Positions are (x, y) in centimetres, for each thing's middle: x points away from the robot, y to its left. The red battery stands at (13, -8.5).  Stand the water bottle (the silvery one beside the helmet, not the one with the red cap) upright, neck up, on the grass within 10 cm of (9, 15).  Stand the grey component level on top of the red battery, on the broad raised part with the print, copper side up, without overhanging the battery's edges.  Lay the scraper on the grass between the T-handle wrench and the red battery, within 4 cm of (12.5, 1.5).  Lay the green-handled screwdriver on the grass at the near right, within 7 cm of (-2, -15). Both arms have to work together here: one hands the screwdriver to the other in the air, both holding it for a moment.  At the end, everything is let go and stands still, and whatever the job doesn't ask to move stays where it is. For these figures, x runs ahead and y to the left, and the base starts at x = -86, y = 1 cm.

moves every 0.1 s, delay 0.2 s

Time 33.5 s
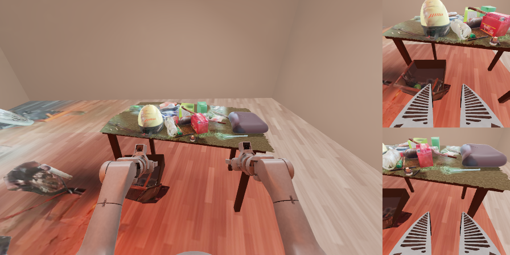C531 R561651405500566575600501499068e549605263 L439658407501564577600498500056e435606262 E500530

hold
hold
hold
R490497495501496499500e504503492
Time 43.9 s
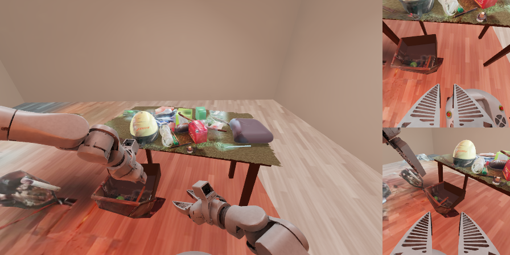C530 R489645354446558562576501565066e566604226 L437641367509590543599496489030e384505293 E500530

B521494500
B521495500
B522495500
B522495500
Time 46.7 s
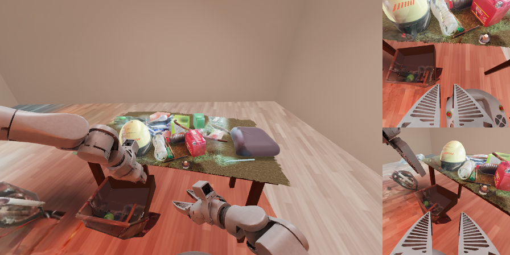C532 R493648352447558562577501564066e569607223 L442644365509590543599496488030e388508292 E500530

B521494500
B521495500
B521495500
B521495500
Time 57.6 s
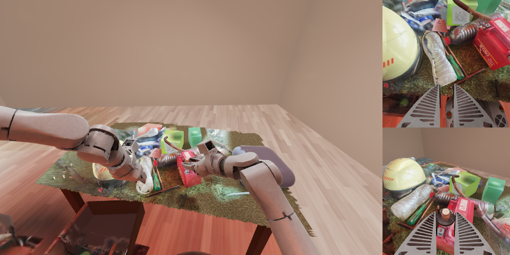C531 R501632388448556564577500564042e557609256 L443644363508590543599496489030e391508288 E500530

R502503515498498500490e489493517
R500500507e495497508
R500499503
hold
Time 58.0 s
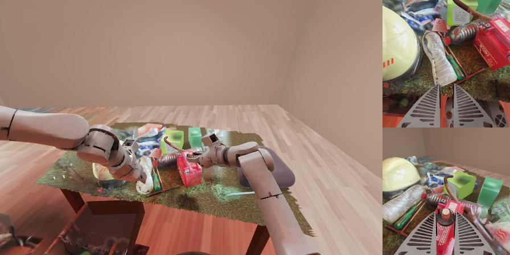C531 R504633398446558561576501565042e551606265 L443644363508590543599496489030e391508288 E500530

hold
hold
hold
R500503500
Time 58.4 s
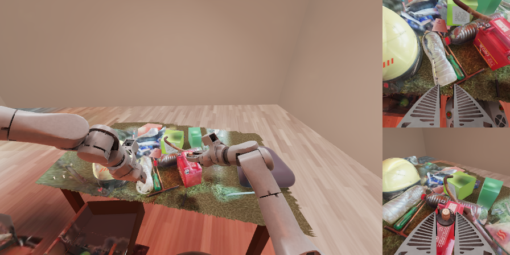C531 R504633398446558561576501565042e550605266 L443644363508590543599496489030e391508288 E500530

R500505500
R500506499
R500507499
R500507499
R500506499
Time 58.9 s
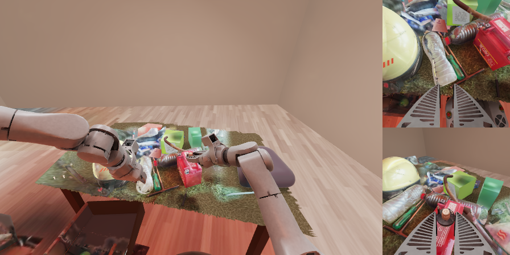C531 R504634399446558561575501566042e550605265 L443644363508590543599496489030e391508288 E500530

R500504498
R499502499
hold
hold
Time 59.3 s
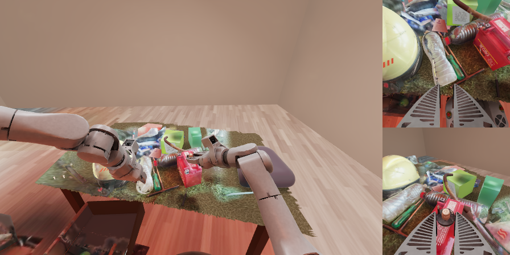C531 R505636399446558561576501566042e550606265 L443644363508590543599496489030e391508288 E500530

hold
hold
R500500499500500501520
R500499499500500500520
R503496496500500500516
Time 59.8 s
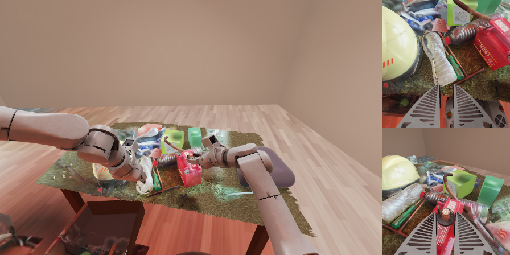C531 R504636399446558561576501565043e550606265 L443644363508590543599496489030e391508288 E500530

R505493493
R511484486
R518475482
R521470480
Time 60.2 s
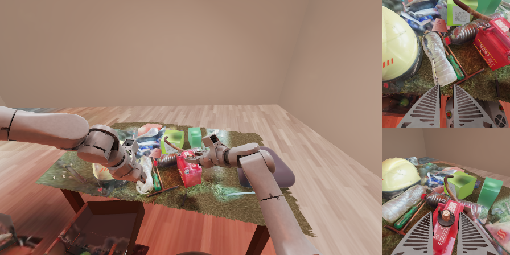C531 R505633397445557561575501566059e552606264 L443644363508590543599496489030e391508288 E500530

R521470480
R513483487
R507496496
R502502498
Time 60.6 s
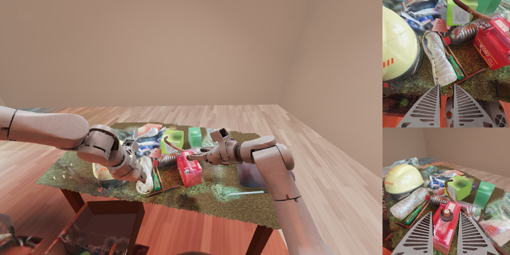C531 R512621390445557561575501566059e557607263 L443644363508590543599496489030e391508288 E500530

R502502499
R502502499
R502502499
R502502499
R502502499
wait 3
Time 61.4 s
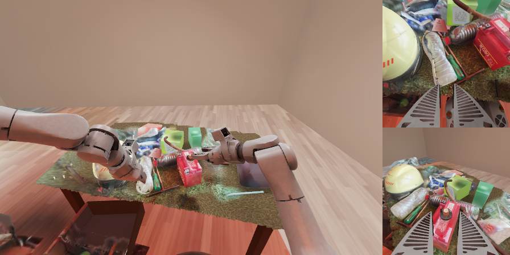C531 R513621389446557562575501566059e558607263 L443644363508590543599496489030e391508289 E500530

hold
L502501501e503499503
L509505504e510498513
L519510507500501501500e520497526
L530516508501503502500e532499537
L540523506501503502500e542502543
L549527502501504502500e551507546
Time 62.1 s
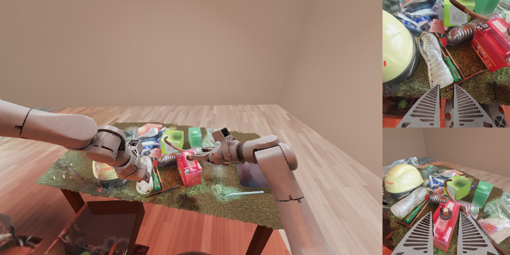C531 R513621389446557561575501566059e558607263 L448646365508590543599497489030e396508295 E500530

L558530497501505501500e557512544
L563531491500505500500e559517538
L563530486500504499500e558520531
L558527482500504498500e552520523
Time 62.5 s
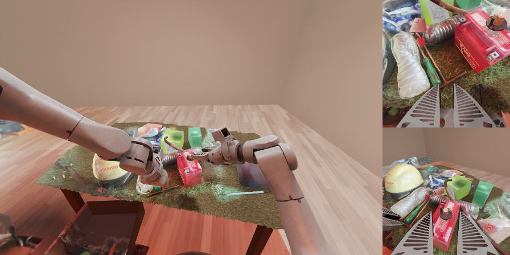C531 R513621389446557561575501566059e558607263 L468656367509589545599498484030e415510311 E500530

L547521482500504498500e542517515
L530513487e527511508
L514506493e512506503
L505502498
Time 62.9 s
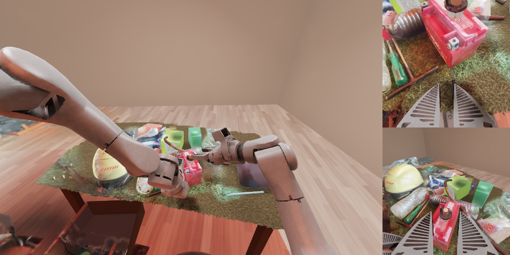C531 R513621389446557561575501566059e558607263 L488664362513589544598496479030e432516320 E500530

hold
hold
hold
hold
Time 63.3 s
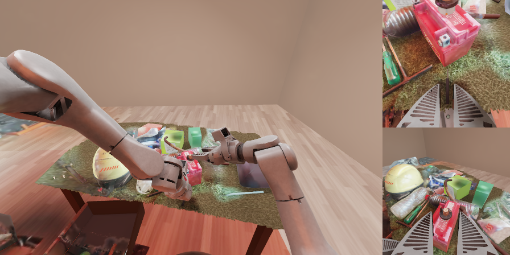C531 R513621389446557561576501566059e558607263 L490665361514589544598496478030e435517320 E500530

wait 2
L500502500500500500495
L500504500500500500495
L500505500
L501505500
L501505500e510499501
L501505500e512498501
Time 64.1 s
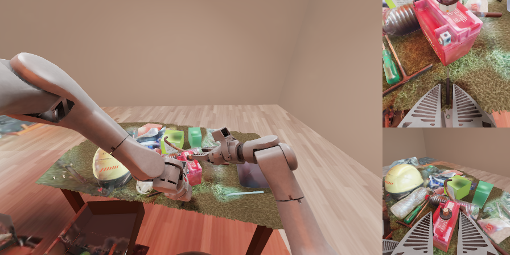C531 R513621389446557561576501566059e558607263 L490667361513589544598496479025e435518321 E500530

L503502503
L502503503
L501504501
L500504499
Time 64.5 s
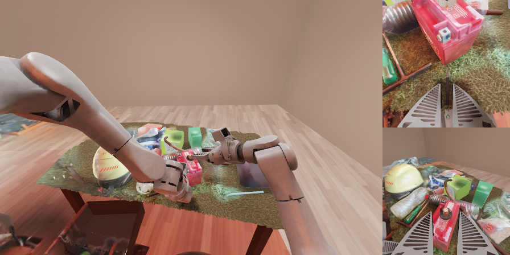C531 R513621389446557561576501566059e558607263 L490669361513589544598496479025e438519321 E500530

L501504499
L501504500e507499501
L501503500e508499501
L500500500
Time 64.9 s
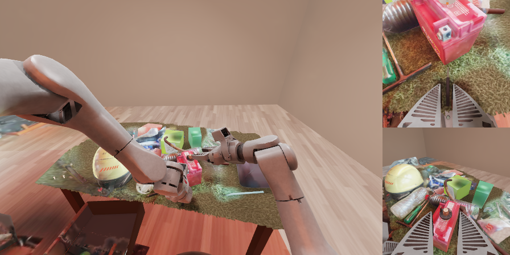C531 R513621389446557561576501566059e558607263 L490670361513589544598496479024e439520321 E500530

L500500500
L500503500
L500502499
hold
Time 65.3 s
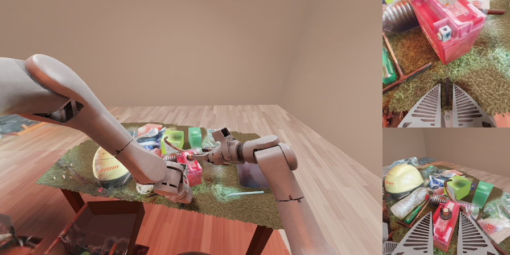C530 R514615395446557562576501565059e558602268 L491664367513589544598496479024e440514327 E500530

hold
L500501499500500500476
L500501499500500500476
L500501499500500500493
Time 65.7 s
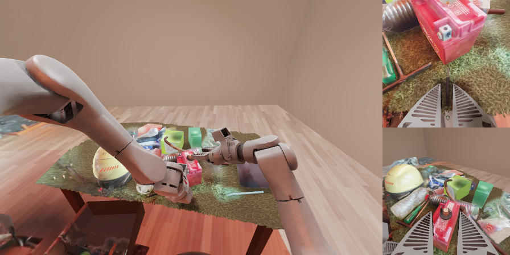C530 R514615395446557562576501565059e558602268 L491665367513589544598496479016e440514327 E500530

L500501499500500500495
L500501499500500500495
L500500499499501500495
L500484499
L500469500
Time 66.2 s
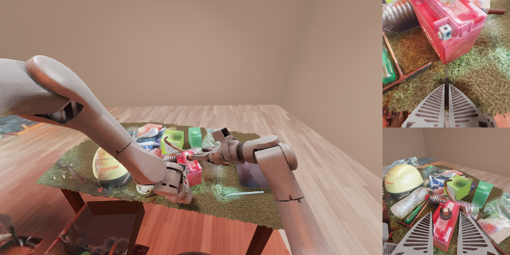C530 R514615395446557562576501565059e558602268 L491665367513589545598496479006e440513327 E500530

L500475503
L499490502
L499498500
L499499499
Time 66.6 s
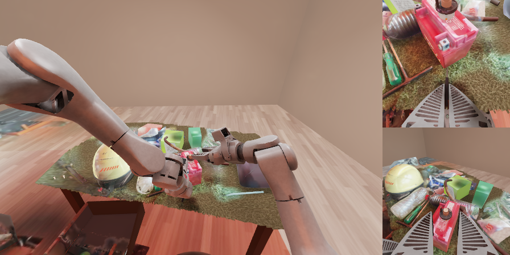C530 R514615395446557562576501565059e558602268 L492657367514589544597495478006e438508326 E500530

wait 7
L494499499500498500495
L488498498500496500495
L485497499501495500495
L485496499501496500495
L490496500e502492499
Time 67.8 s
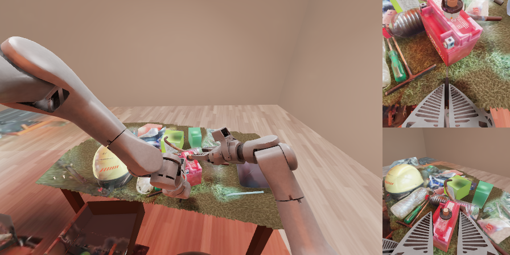C530 R514615395446557562576501565059e558602268 L488656365512589544598496481006e436507325 E500530

L492496507501498500495e504490499
L495496512
L492497514
L490498513500499499495
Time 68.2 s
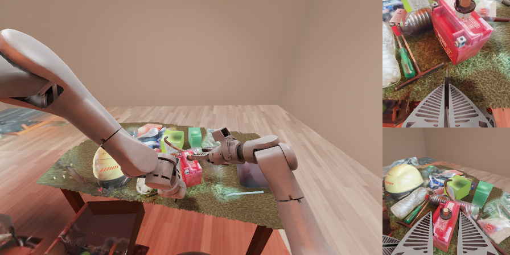C530 R514615395446557562576501565059e558602268 L484655365510589545599496485006e435504325 E500530

L489497513
L489498512500498500495
L492499514e501496500
L496499516
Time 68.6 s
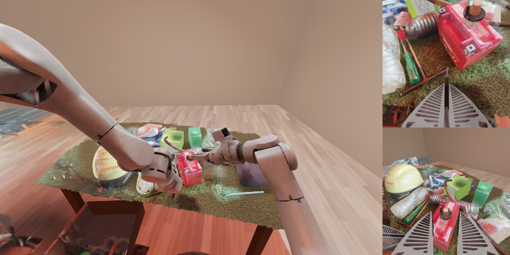C530 R514615395446557562576501565059e558602268 L480654370510589545599496486006e433503324 E500530

L498499517
L498500516
L498500516
L498500515
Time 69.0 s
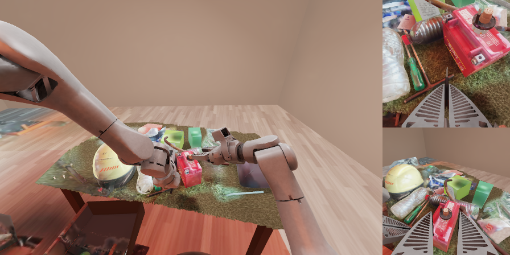C530 R514615395446557562576501565059e558602268 L477654375509589545599496487006e434502324 E500530

L500500511500499500495
L500500512
L499502513
L499503514
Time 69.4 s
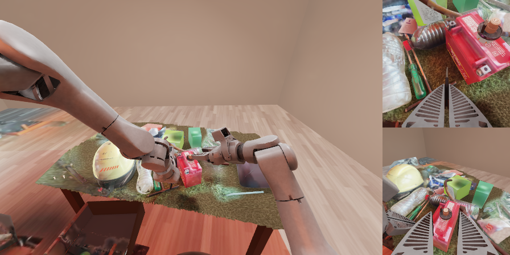C530 R514615395446557562576501565059e558602268 L476654381509589545599496488006e434502324 E500530

L500503514
L499503514
L499504514
L500503508
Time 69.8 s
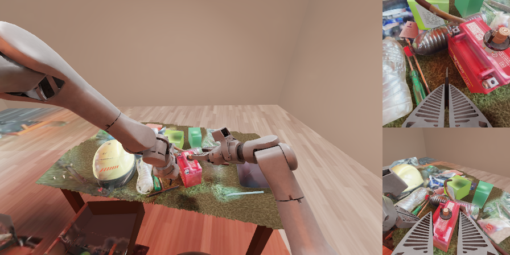C530 R514616395446557562576501565059e558602268 L475654387508589545599497489006e435502324 E500530

L500505507
L500508509
L499509511
L500508510
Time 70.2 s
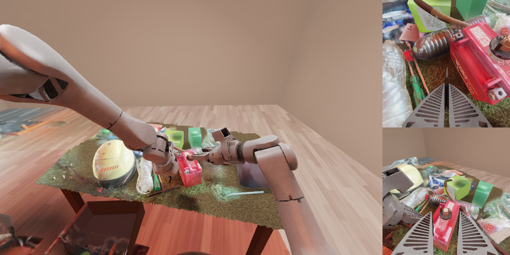C530 R514616395446557562576501565059e558602268 L474655391508589545599497489006e436504325 E500530

L500507509
L500507508
L500507506
L501506504
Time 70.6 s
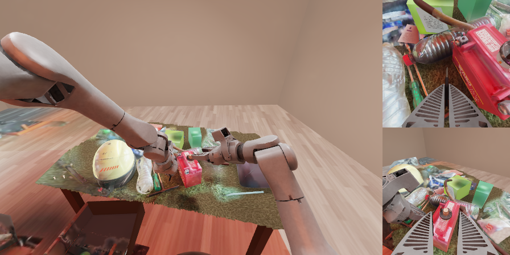C530 R514616395446557562576501565059e558602268 L473657395508589545599497489006e437506325 E500530

L501506504
L501507503
L501507503
L501507502
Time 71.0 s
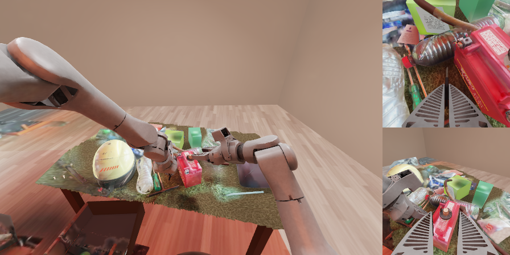C530 R514616395446557562576501565059e558602268 L472659398508589545599497489006e438508326 E500530

L501506502
L502506502
L501506502
L501506502
